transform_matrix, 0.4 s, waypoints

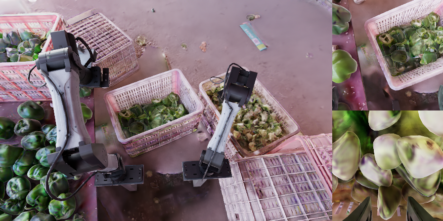R 393 -379 254, 0 0 -100, -91 -42 0, 36. L 280 233 665, 47 -1 -88, -3 -100 -1, 98. Camera -180 -18 1202, 51 -1 -86, -6 -100 -2
right matrix: 0.422 -0.907 0.003 0.393 -0.907 -0.422 0.004 -0.379 -0.003 -0.005 -1.000 0.254; gripper: 0.036
left matrix: 0.880 -0.027 0.475 0.280 -0.027 -1.000 -0.007 0.233 0.475 -0.007 -0.880 0.665; gripper: 0.098

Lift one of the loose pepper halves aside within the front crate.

right matrix: 0.452 -0.892 -0.001 0.391 -0.892 -0.452 0.001 -0.365 -0.001 0.000 -1.000 0.302; gripper: 0.037
